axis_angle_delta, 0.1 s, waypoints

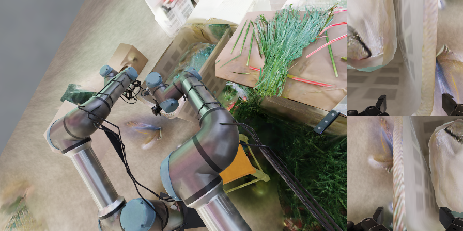R 529 503 373, -5 45 -89, 88 -40 -25, 87. L 656 788 377, 6 12 -99, -91 41 0, 87. Camera 158 -208 1134, 31 61 -73, 24 -79 -56

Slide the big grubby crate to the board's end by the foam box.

right position: -1.8 -0.6 8.3; rotation: -0.19 -0.27 0.94 1.0; gripper: 8.7
left position: -0.6 1.8 8.2; rotation: -0.76 -0.25 0.60 0.1
